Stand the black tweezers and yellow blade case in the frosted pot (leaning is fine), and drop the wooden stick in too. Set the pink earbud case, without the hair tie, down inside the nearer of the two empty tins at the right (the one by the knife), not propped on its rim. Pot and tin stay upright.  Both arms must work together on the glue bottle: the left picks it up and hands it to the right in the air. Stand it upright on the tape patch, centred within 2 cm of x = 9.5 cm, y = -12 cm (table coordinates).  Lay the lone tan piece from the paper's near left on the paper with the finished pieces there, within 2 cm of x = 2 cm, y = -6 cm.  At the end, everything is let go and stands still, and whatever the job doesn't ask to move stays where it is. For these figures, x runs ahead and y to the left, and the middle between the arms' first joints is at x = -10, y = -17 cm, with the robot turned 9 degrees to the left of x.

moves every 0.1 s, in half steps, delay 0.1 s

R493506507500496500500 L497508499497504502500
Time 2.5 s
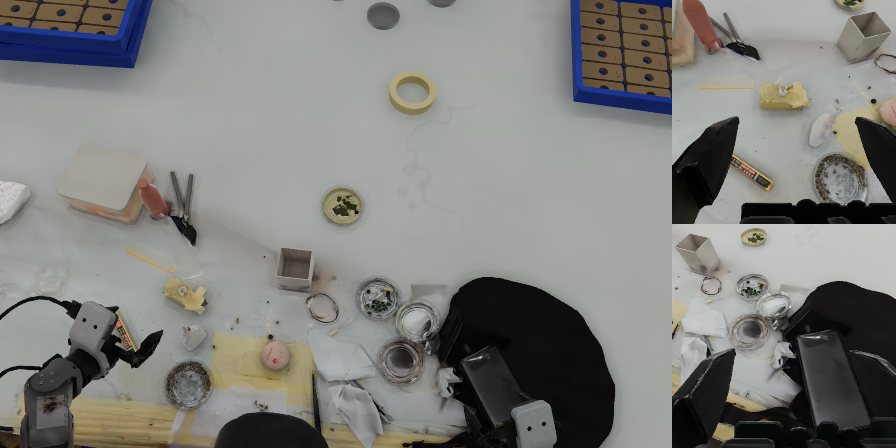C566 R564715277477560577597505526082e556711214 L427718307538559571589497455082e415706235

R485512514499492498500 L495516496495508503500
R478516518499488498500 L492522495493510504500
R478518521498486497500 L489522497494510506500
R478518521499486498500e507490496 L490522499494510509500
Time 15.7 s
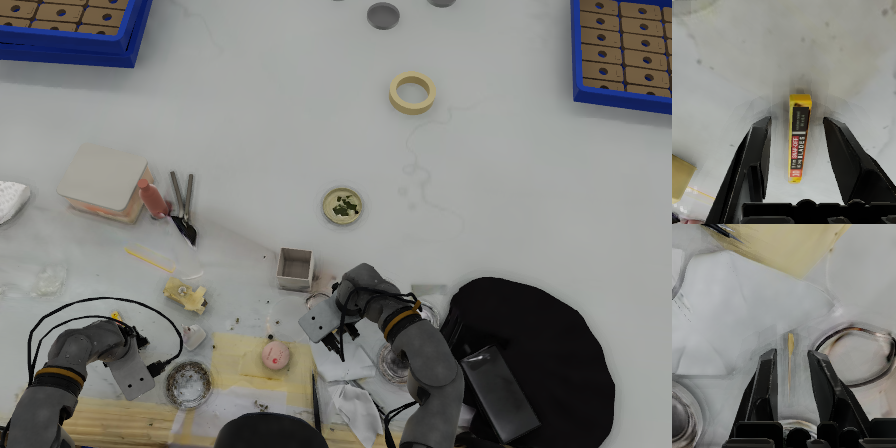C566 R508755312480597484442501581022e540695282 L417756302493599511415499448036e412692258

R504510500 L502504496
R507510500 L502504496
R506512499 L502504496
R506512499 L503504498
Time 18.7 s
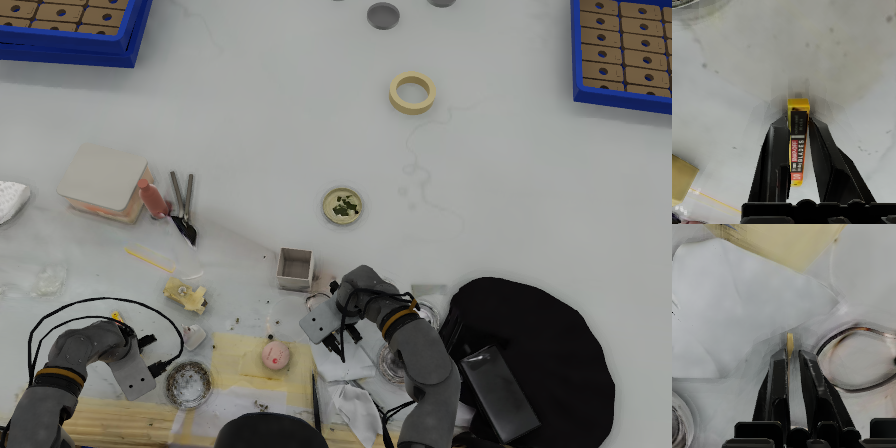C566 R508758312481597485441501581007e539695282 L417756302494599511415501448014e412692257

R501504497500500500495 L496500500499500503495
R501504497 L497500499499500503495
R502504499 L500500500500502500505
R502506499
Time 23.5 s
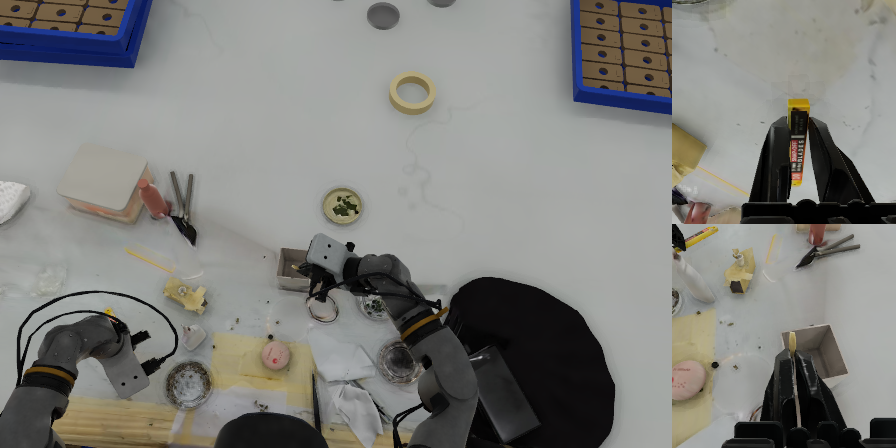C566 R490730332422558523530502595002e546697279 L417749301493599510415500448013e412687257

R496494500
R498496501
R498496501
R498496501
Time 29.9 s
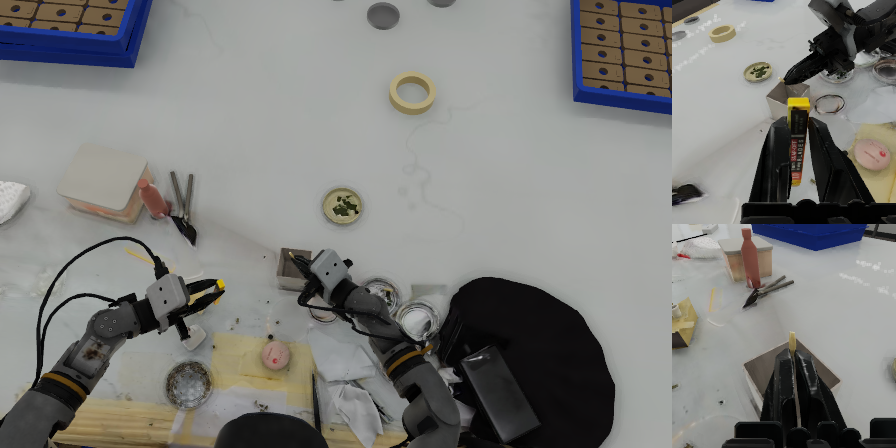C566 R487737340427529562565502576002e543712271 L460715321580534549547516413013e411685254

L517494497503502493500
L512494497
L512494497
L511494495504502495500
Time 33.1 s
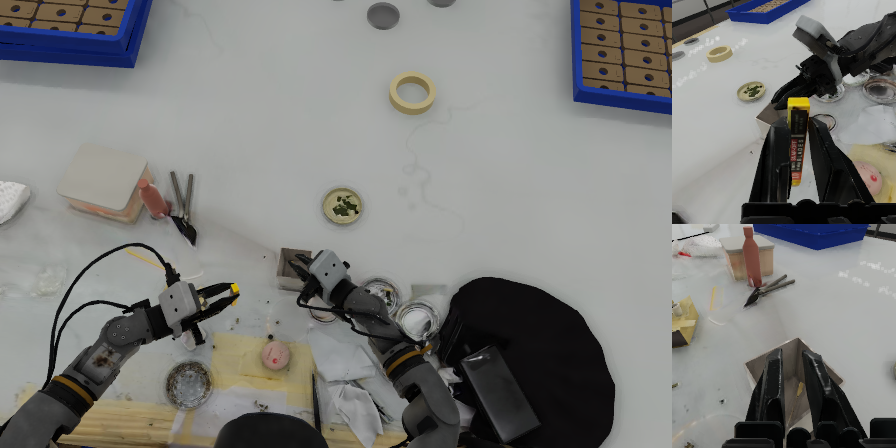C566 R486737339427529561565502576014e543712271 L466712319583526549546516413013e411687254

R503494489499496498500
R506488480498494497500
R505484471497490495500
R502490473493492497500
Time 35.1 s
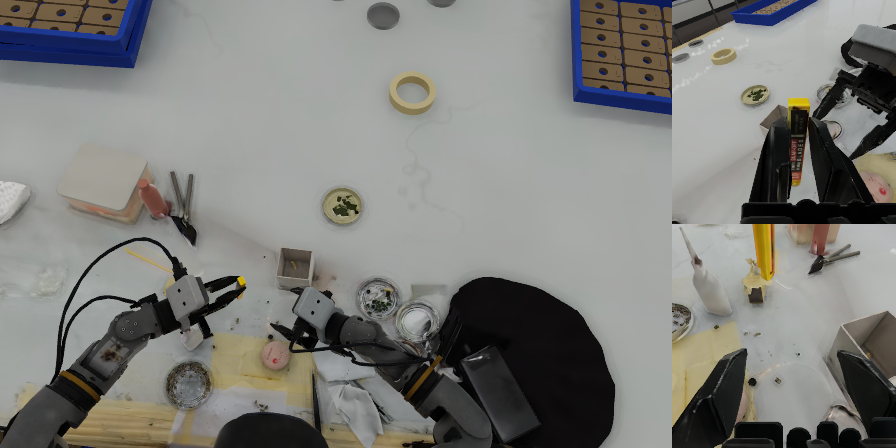C566 R482738316421546540545501589065e553710266 L469711321582526551548517414013e412690256

R498510478497496495500 L505506509
R497508480500496496507 L510506513498492504500
R498514478497496495507 L516506518498488504500
R498518471496496493500 L522506524498486504500
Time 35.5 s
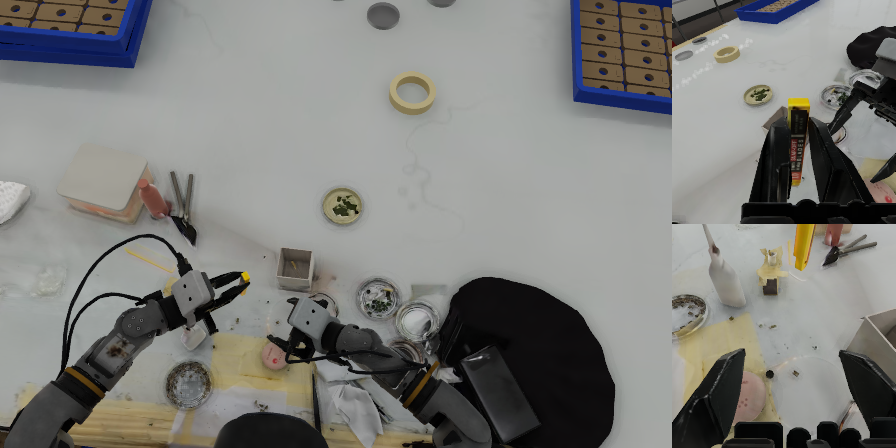C566 R481740312421549536543502590069e553711264 L471711324580527553551517415013e412691258

R497520469496496493500 L522510524496484505500
R497520469498496492500 L522510524496484505500
R497520469498496492500 L521510522496484505500
R500516477497498495500 L514510515498490504500
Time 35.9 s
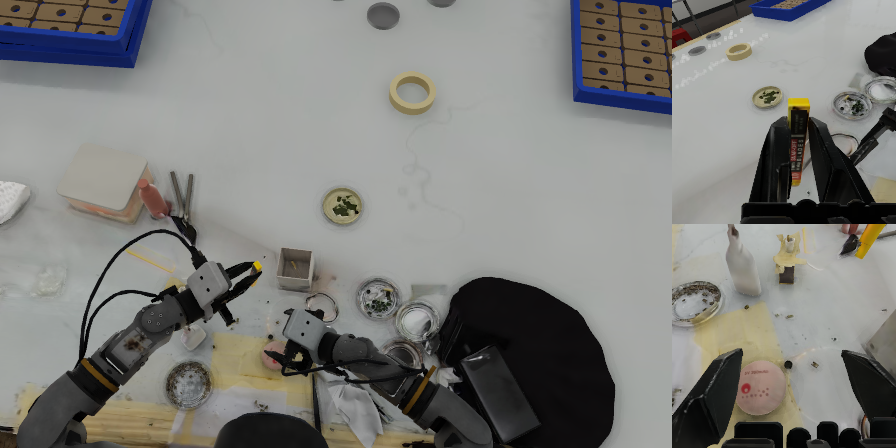C566 R480743306421553533539502592071e553711263 L475711328575528560558517420013e414694262

R501518478497498495500 L514510515499488503500
R501520478496498493500 L516508518501486502500
R499524475496496490500 L524504523503484501500
R498526473496494490500 L522506524501482502500
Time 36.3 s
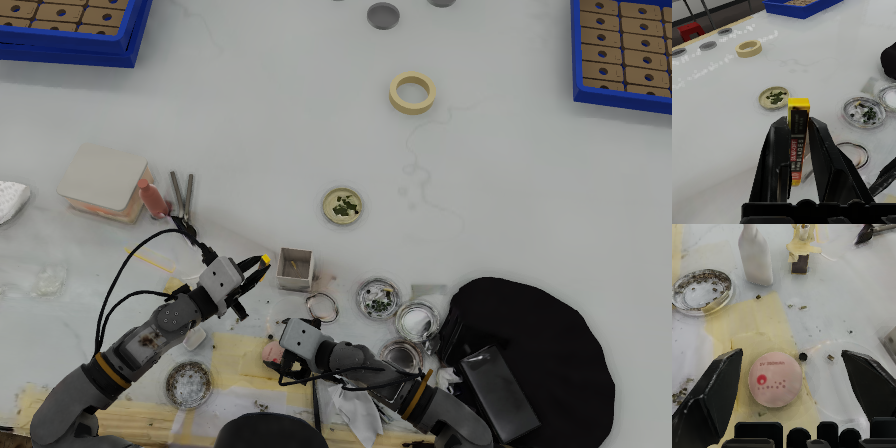C566 R480745303423556530537502593071e553712263 L478712331570527566565516425013e416698265

R498526473495494491500 L521508522501482502500
R499518479497496495500 L517508516502486503500
R500510488 L516506511502490503500
R501506494 L517504513504492502500
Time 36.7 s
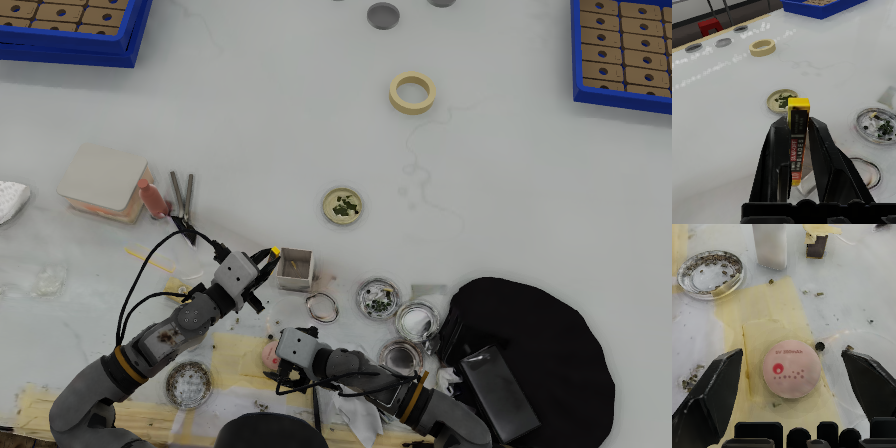C566 R479748299424560526534502594071e553712263 L481713335563527573572516432013e420701269

R502504496 L522504512503494501500
R502504496 L519504512503494501500
R501504497 L515506512504492502500
R502504499 L514504510504492502500
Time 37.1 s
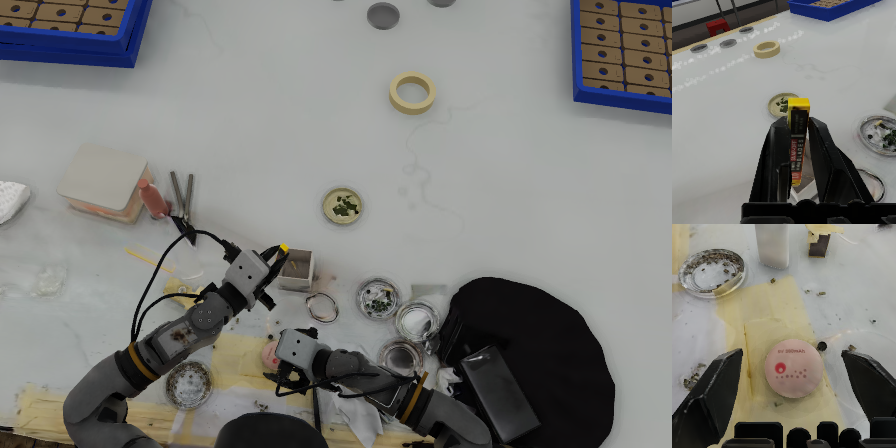C566 R479749299424560526534502594071e553712263 L484714336560525576575516436013e423704271

R503504498 L514502510504494502500
R503504498 L512502512504496502500
L511502510504496502500
L510502508
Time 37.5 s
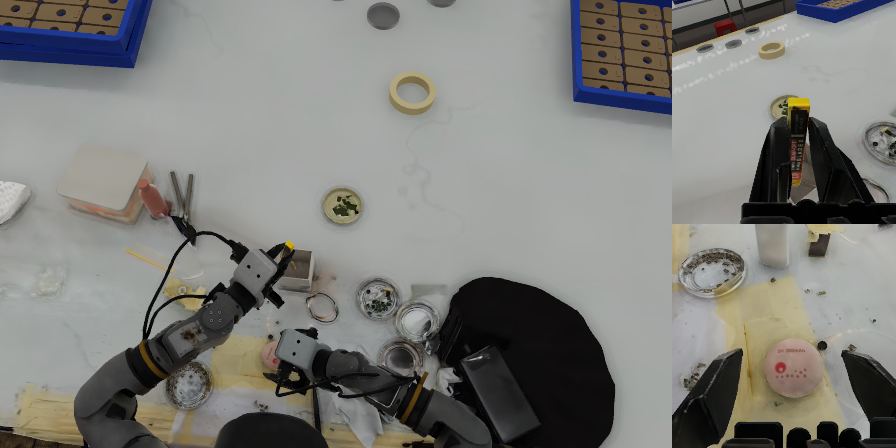C566 R479749299424560526534502594071e553712263 L486715338557524578577517439013e425706273

L511498507504496502500
L510498508
L511500507
L509500506504498502500
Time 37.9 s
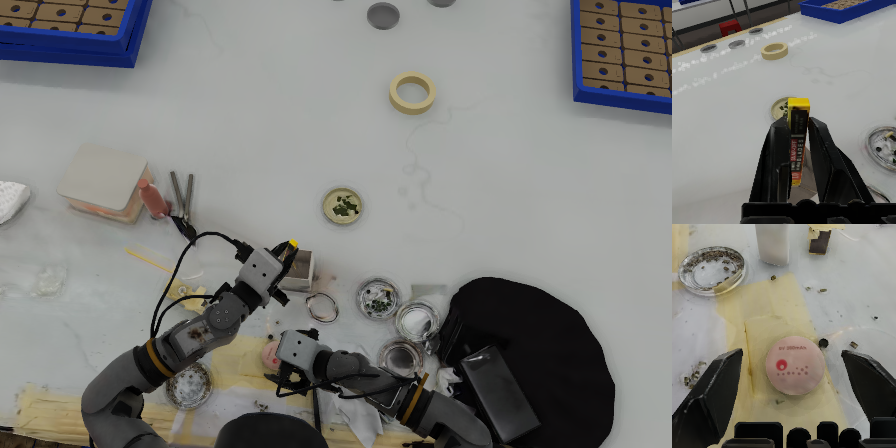C566 R479749298424560526534502594071e553712262 L488715339555524580579517441013e427707274

L510500505
L510498505503498501500
L510498505503498501500
L511496507503498501500
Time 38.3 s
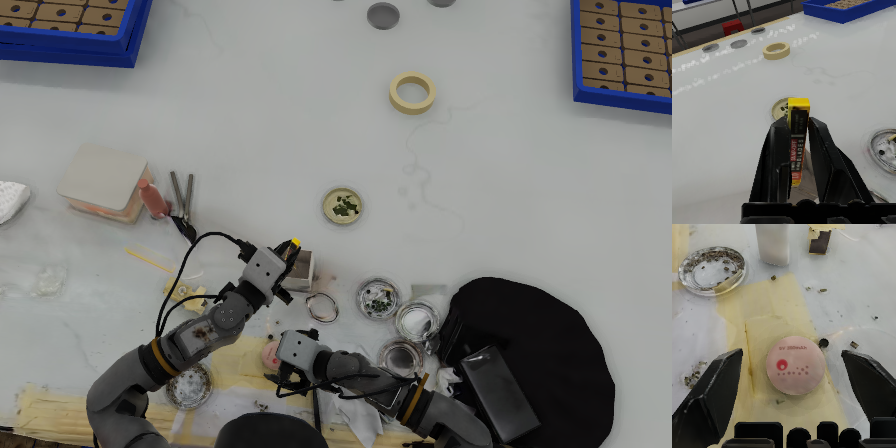C566 R479749298424560526534502594071e553712262 L489716340554523581580517442013e428708275

L510498505504498502500
L510498505
L511498503
L509498504
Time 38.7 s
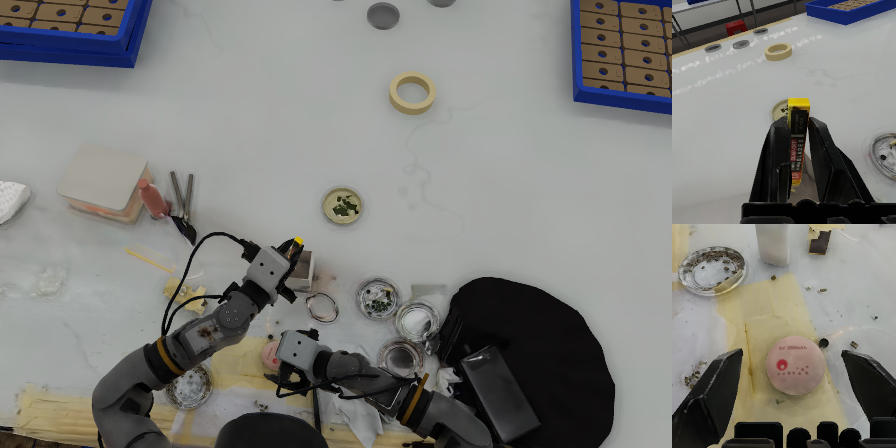C566 R479749298424560526534502594071e553712262 L490716340553523582581517444013e430709275

L508496502e508508502
L506496501e507508500
L503494501
L503494501
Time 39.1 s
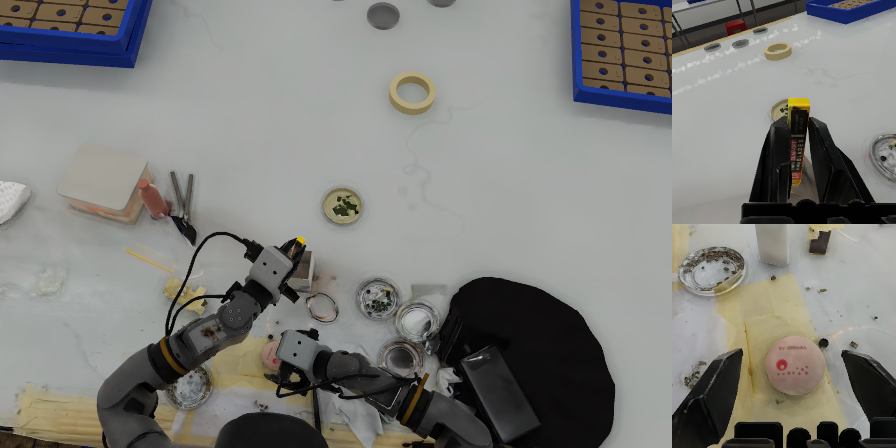C566 R480749298424560526534502594071e553712262 L490716341552523582581517444013e431710276

L506494499
L506494499
L506494499
L506494499
L506494499
L506494499
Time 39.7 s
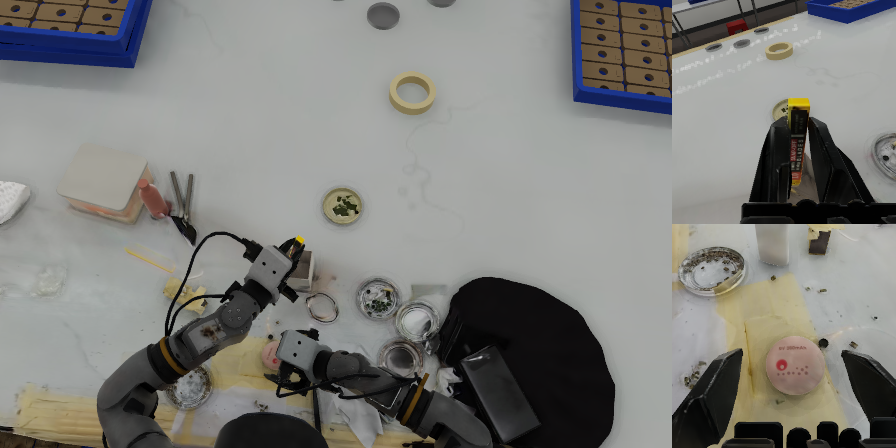C566 R480749298424560526534502594071e553712262 L490716341552523582581518444013e431710276

L504494500
L504496500
hold
hold
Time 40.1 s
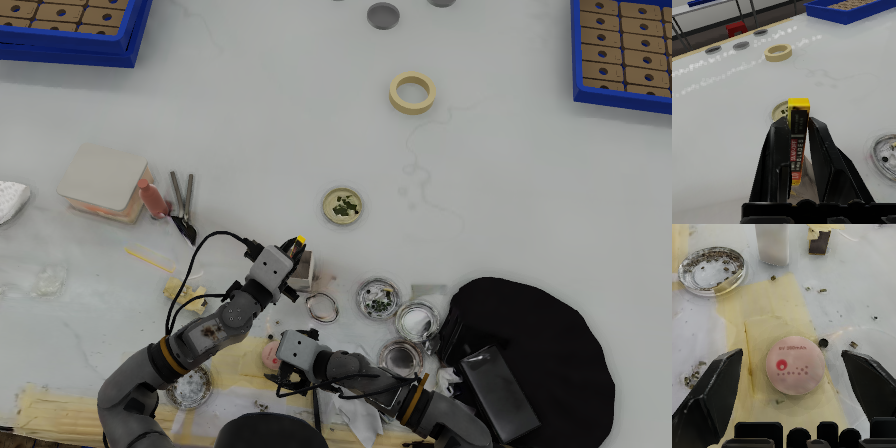C566 R480749298424560526534502594071e553712262 L490716341553522582580518443013e431710276

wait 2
L500506500
L498512501
L498514501
L496518505
L496520505
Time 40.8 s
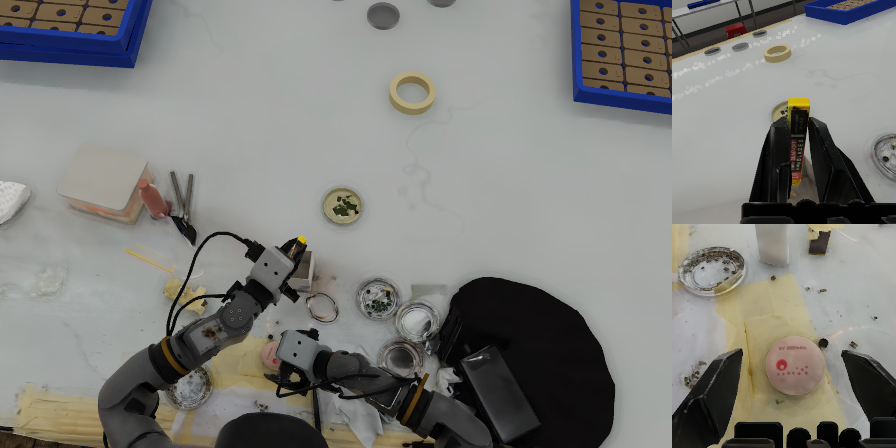C566 R480749298424560526534502594071e553712262 L491717341553522582580519443013e431710276

L495520503
L497520502
L497520502
L497518502
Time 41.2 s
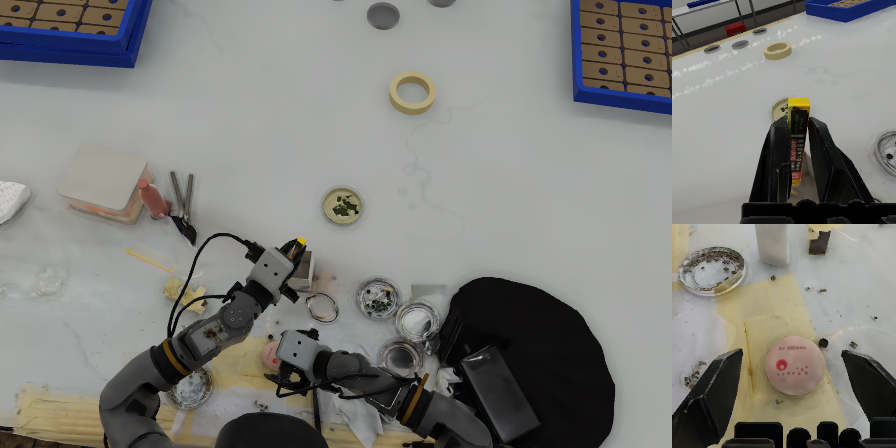C566 R480749298424560526534502594071e553712262 L491719341553522582580519443013e431711275

L495520503
L495520503
L497520502
L497520502
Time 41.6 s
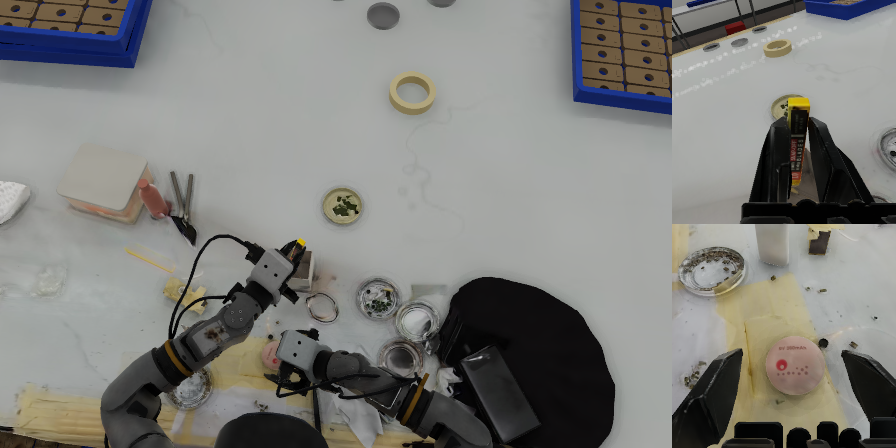C566 R480749298424560526534502594071e553712262 L490721342553522582580519443013e432712274

L497520502
L497520502
L497520502
L497520502
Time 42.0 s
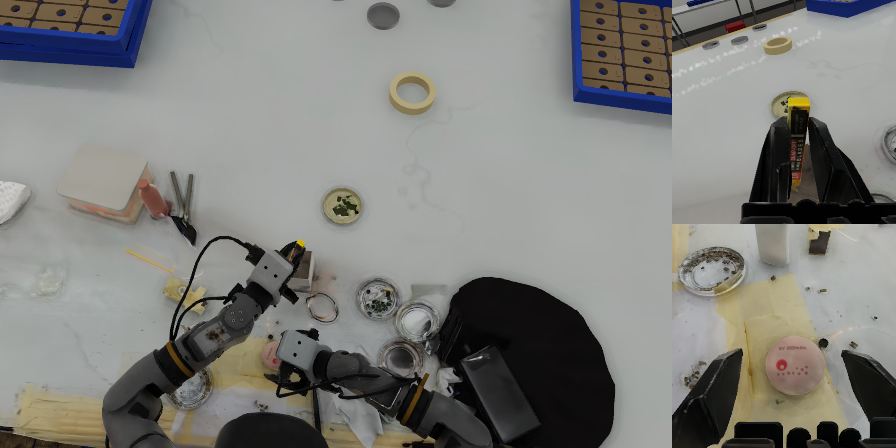C566 R480749298424560526534502594071e553712262 L490724342553522582580519443013e432713274

L497520502
L497520502
L497522502
L497520502
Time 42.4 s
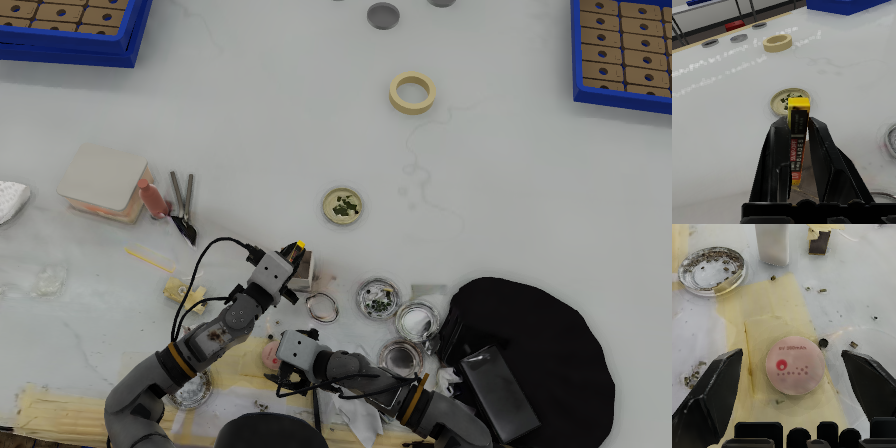C566 R480749298424560526534502594071e553712262 L490726343553522582580519443013e433714274

L497520502
L496520500
L497520499
L497520499
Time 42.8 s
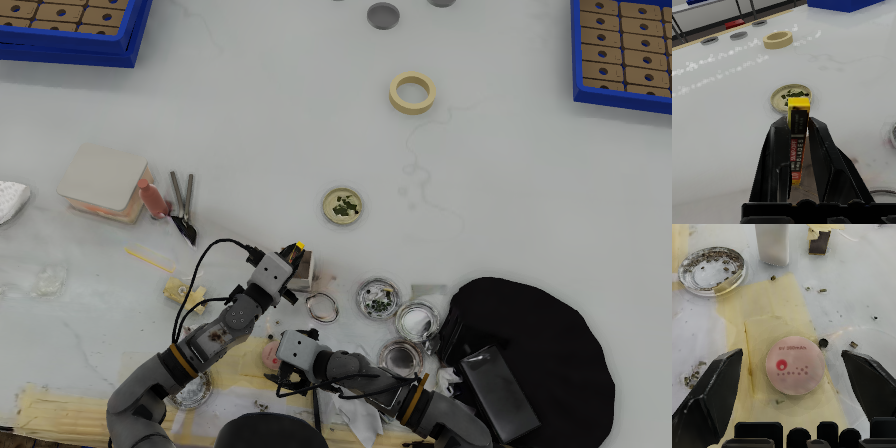C566 R480749298424560526534502594071e553712262 L489729343553522582580519444013e433715273

L498520501
L497520502
L497520502
L496522500
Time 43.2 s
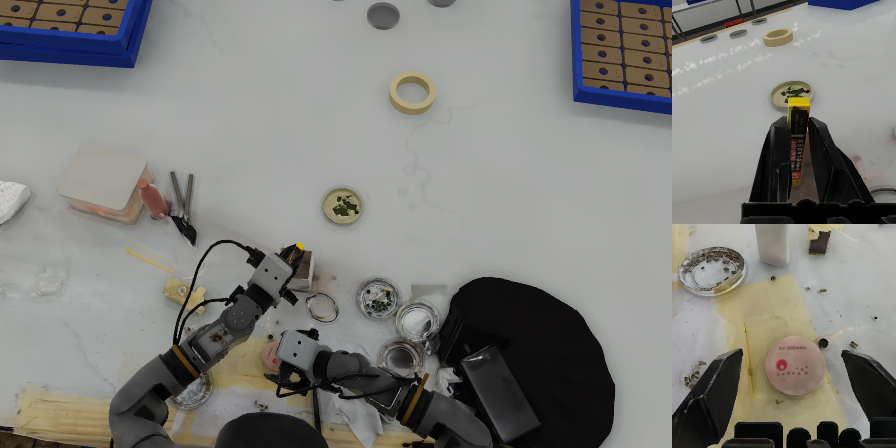C566 R480749298424560526534502594071e553712262 L489731344553522582580519444013e434716273

L497522499
L499516498
L499510498
L498506497
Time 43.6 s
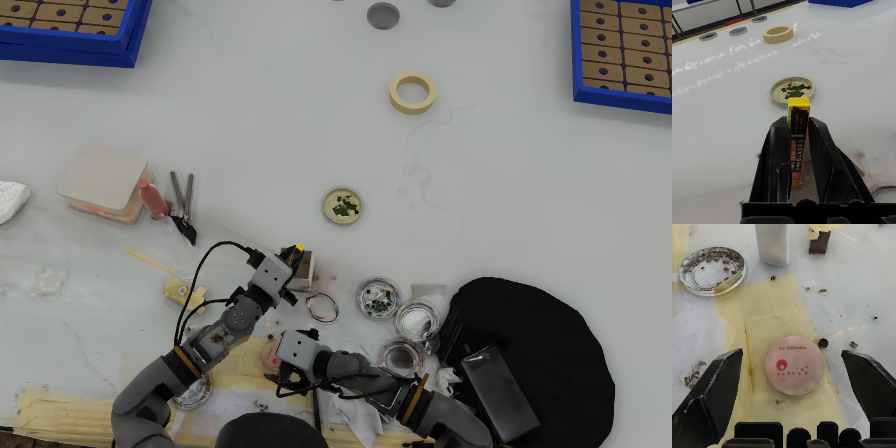C566 R480749298424560526534502594071e553712262 L489733344553522582580519444013e434716273

L498506497
L498506497
L498506497
L498506497
L498506497
L499506498
L499506498
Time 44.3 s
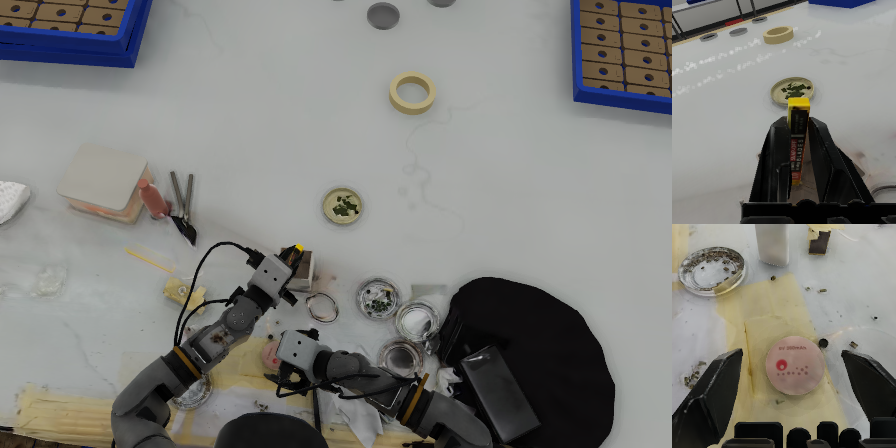C566 R480749298424560526534502594071e553712262 L489733344553522582580519444013e434716272

L501506497
L499506498
L499506498
L499506498
L499506498
L499506498
L499506498
L499506498
L499504498
L500504500
L499504498
L500504500
hold
L500504500
L500504500
R499512503
R498522504
R498526504
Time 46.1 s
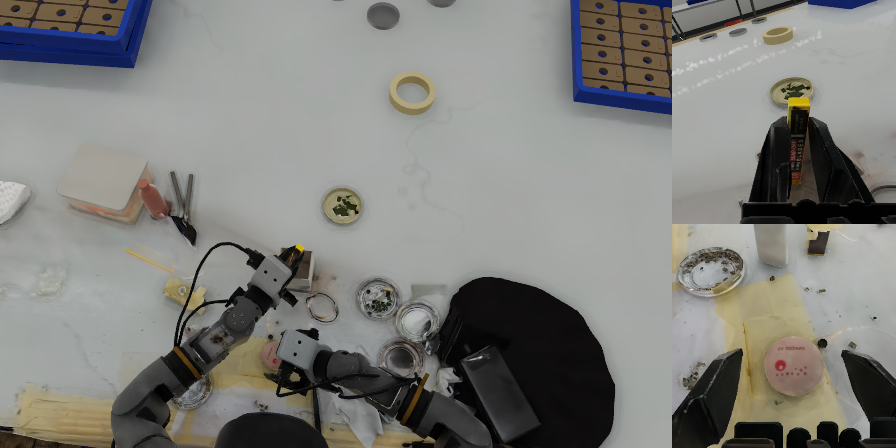C566 R480750299424559527535502594071e553713262 L489733344553521582580519444013e434716272

R498530501
R499532503
R498528501
R497518499499500498495 L499502498500498500514
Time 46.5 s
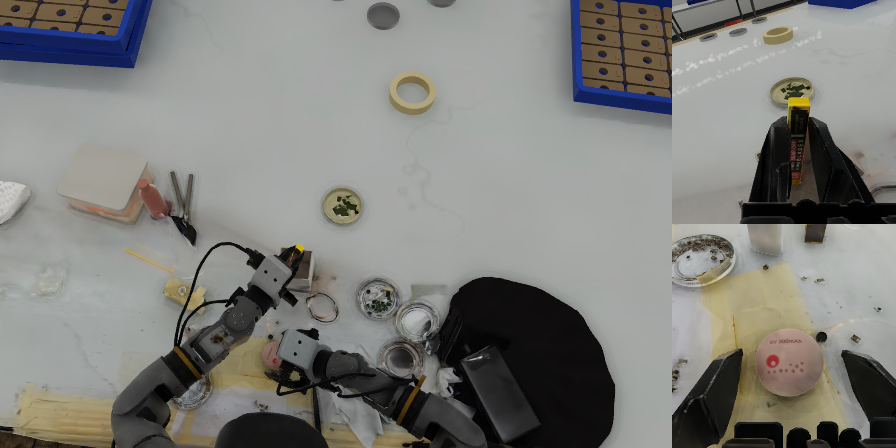C566 R479754300425559528536502593071e551714262 L489733344553521582580518444013e434717272

R499508498499500498495 L499502498500498500514
R499504498499498498490 L500494500503498498509
R501504497499498498490 L503482505507500496500
R501504497499500498490 L503482505507500496500
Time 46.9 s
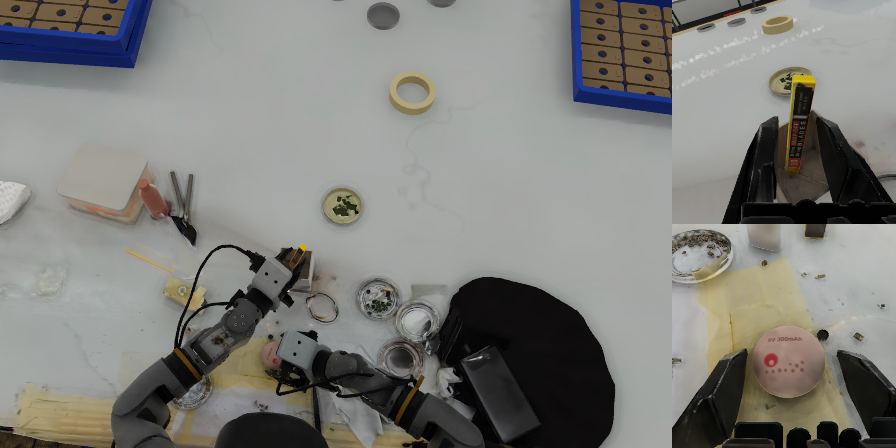C566 R479755300425560528536502593062e551715262 L488736343552525582581519444026e434717272

R501504497500500500490 L503482505507500496500
R501504497500498500490 L505480504507502496500
R498504497500498500490 L504480502507502496500
R499504498499498498490 L504478502507500496500
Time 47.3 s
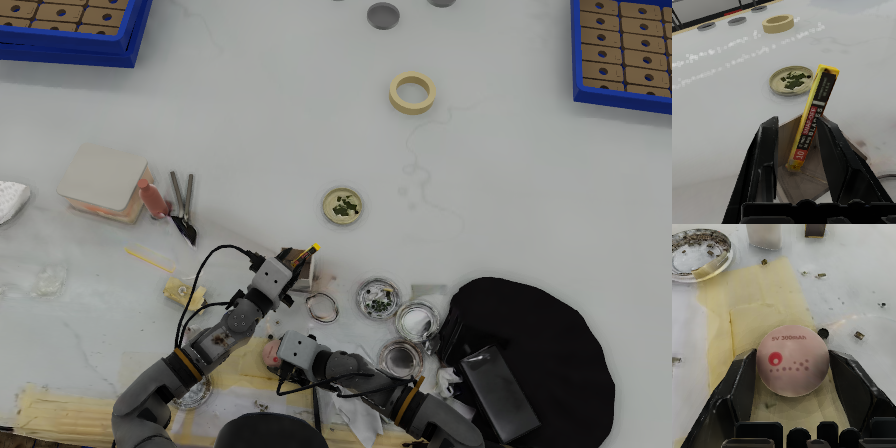C566 R479756300424559528536502593050e551715261 L488736344551525582581518444026e435717272

R501502497499500498495 L504478502507500496500
R501502497499500498495 L504478502507500496500
R505492497502506503495 L503478493503512498500
R511482498505512511505 L501476486497522499500
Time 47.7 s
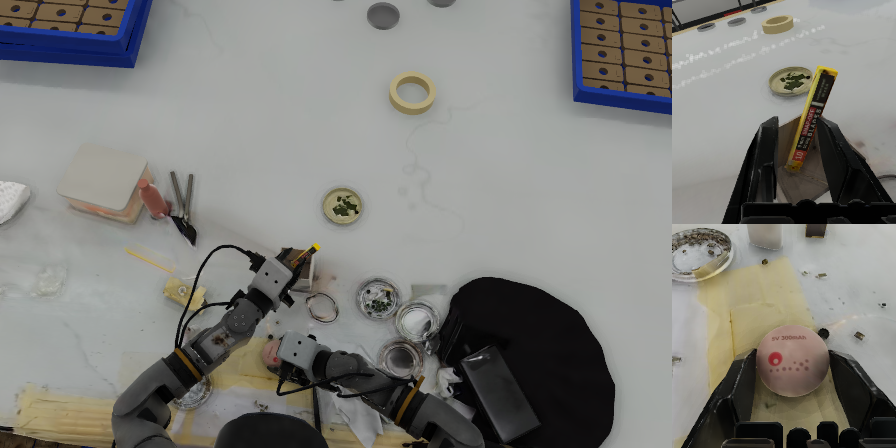C566 R479756300424559527535502594050e551715261 L488736343552525582580519443026e434717272

R513472499507518515500 L500474481496528500500
R514466503508516516500 L506472480494528499500
R515466502507516515500 L511470479496528498500
R520468502506514513500 L511472479497528499500
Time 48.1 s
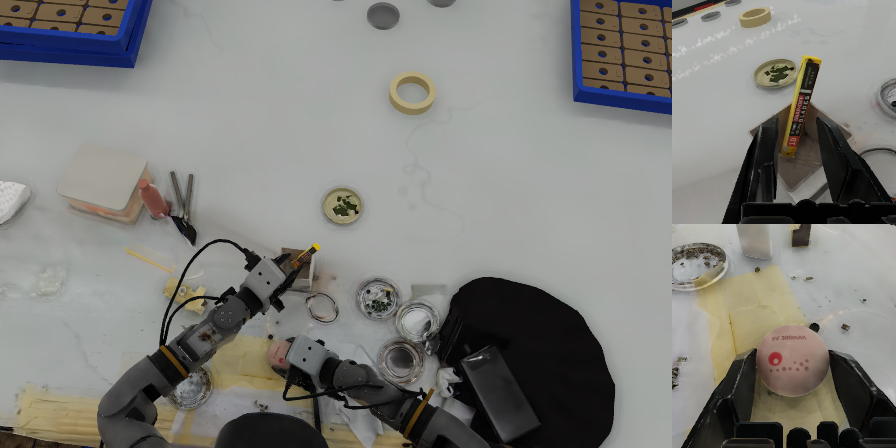C566 R483753300424554536544501590050e554715256 L488736340562532572571518431026e430713272

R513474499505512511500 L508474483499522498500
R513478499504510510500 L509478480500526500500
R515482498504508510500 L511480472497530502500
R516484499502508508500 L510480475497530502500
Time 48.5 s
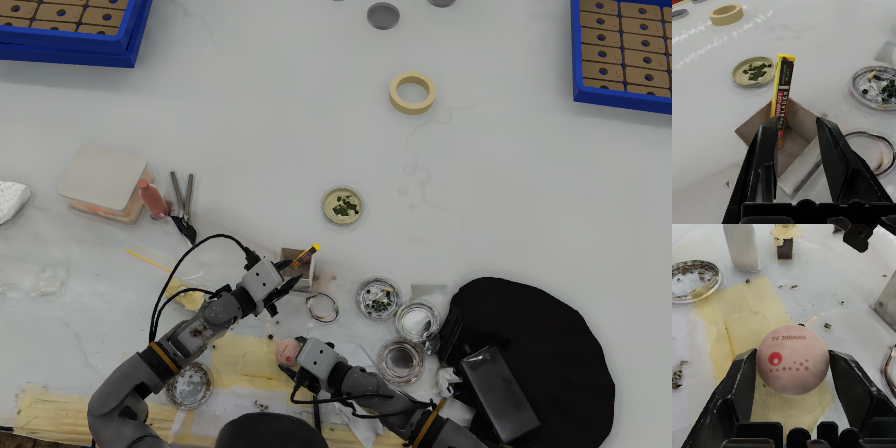C566 R486749300424549543550501586050e557715252 L489736336571536560559516421026e428710272

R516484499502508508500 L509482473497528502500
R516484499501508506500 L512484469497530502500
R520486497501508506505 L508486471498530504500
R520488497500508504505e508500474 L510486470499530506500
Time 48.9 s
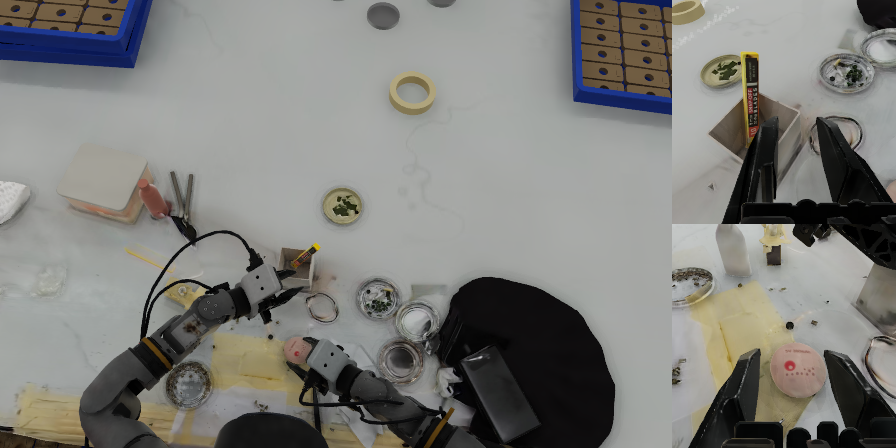C566 R490747300425546548555501584045e559714249 L490736330579542545543513411026e426707273

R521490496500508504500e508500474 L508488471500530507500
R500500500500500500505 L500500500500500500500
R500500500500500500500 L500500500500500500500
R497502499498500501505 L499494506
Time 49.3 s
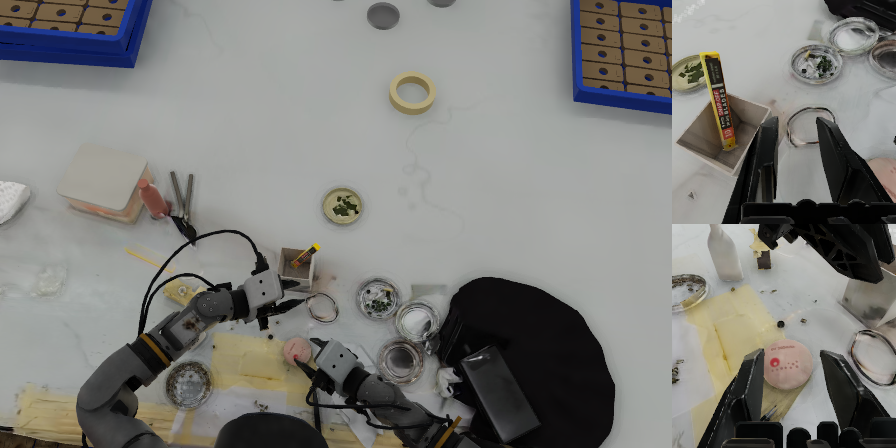C566 R492745301426544552558502581039e560713246 L491737326582547534533510406026e426705274

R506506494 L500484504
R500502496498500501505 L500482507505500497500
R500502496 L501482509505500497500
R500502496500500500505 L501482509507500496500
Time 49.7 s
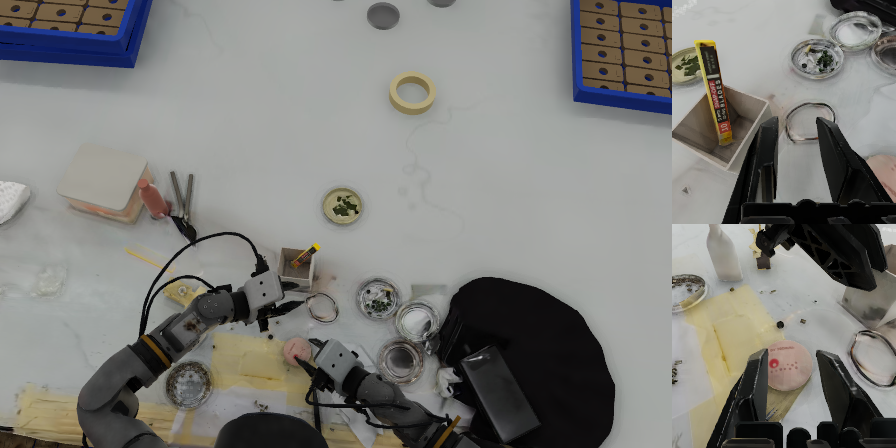C566 R492746301427544552558502581033e560714246 L491738326581548533533509406026e426706274

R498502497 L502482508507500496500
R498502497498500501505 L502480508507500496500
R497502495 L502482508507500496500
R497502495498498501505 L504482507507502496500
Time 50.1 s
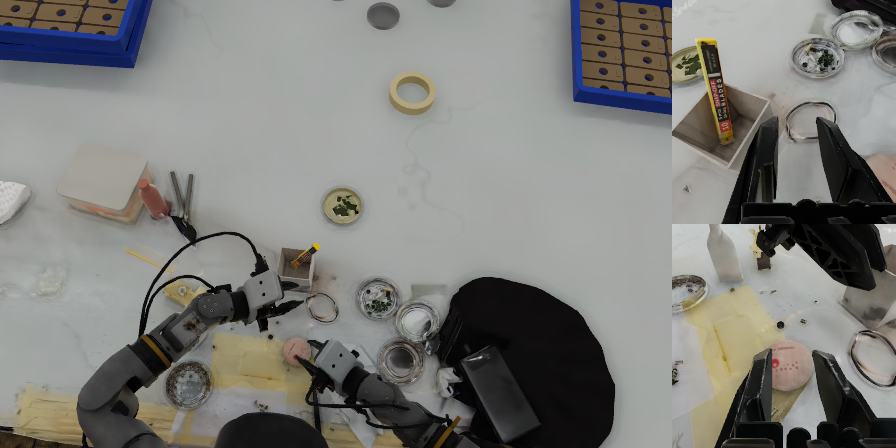C566 R492746300427544552559502581028e560714246 L491738326581548533533509406026e426706274

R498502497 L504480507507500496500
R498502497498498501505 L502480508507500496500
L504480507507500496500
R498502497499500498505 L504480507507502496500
